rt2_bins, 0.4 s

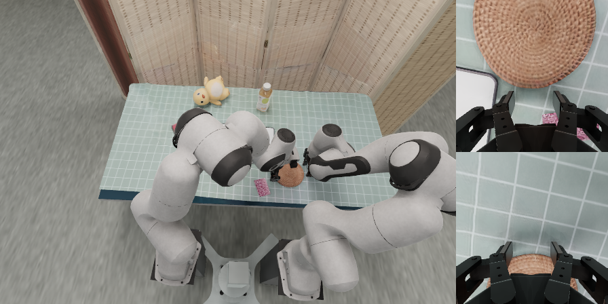R 402 -294 25, 0 0 -100, -97 -23 0, 50. L 362 -123 23, 0 0 -100, -97 -23 0, 50. Camera -173 49 1139, 49 3 -87, 10 -99 2

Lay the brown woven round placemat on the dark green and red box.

0 128 130 124 128 128 128 105 128 126 124 128 128 128 105
